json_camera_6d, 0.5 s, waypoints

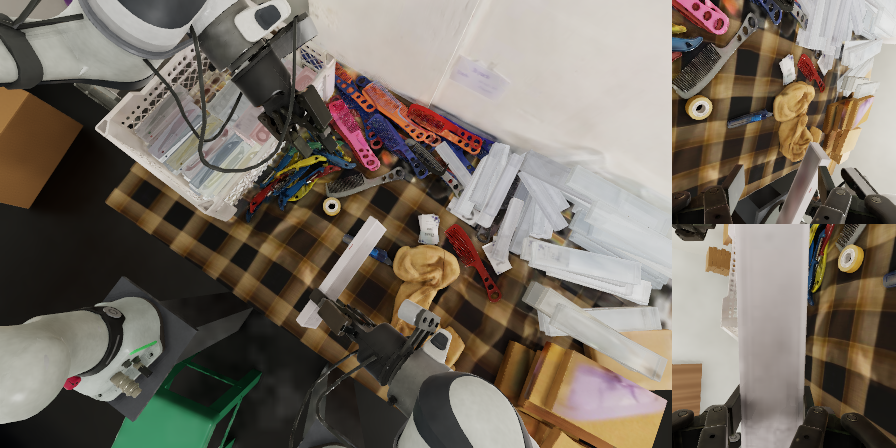R -21 132 555, -68 -44 59, 47 35 81, 49. L -30 -128 537, 57 64 51, 65 3 -76, 66. Camera 755, 0 -17 -99
{"right": {"position": [-0.021, 0.132, 0.555], "rotation": [0.565, -0.825, 0.025, 0.475, 0.349, 0.808], "gripper": 0.049}, "left": {"position": [-0.030, -0.128, 0.537], "rotation": [0.508, -0.764, 0.398, 0.645, 0.031, -0.763], "gripper": 0.066}}

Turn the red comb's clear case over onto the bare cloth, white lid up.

{"right": {"position": [-0.044, 0.151, 0.619], "rotation": [0.198, -0.980, 0.032, 0.887, 0.193, 0.419], "gripper": 0.010}, "left": {"position": [-0.019, -0.083, 0.631], "rotation": [0.233, -0.935, 0.267, 0.954, 0.166, -0.250], "gripper": 0.065}}
